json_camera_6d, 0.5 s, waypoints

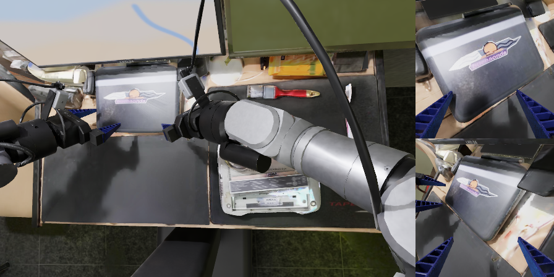R -72 -59 641, -60 -21 77, 75 -48 45, 103. L -290 -60 690, 56 -39 73, 82 42 -40, 103. Camera 710, -14 -7 -99
{"right": {"position": [-0.072, -0.059, 0.641], "rotation": [-0.283, -0.850, -0.444, 0.750, -0.485, 0.450], "gripper": 0.103}, "left": {"position": [-0.290, -0.060, 0.690], "rotation": [0.150, -0.822, -0.549, 0.817, 0.416, -0.400], "gripper": 0.103}}

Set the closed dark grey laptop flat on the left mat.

{"right": {"position": [-0.095, -0.082, 0.671], "rotation": [-0.296, -0.835, -0.464, 0.744, -0.506, 0.436], "gripper": 0.103}, "left": {"position": [-0.311, -0.080, 0.715], "rotation": [0.138, -0.807, -0.574, 0.840, 0.402, -0.363], "gripper": 0.103}}
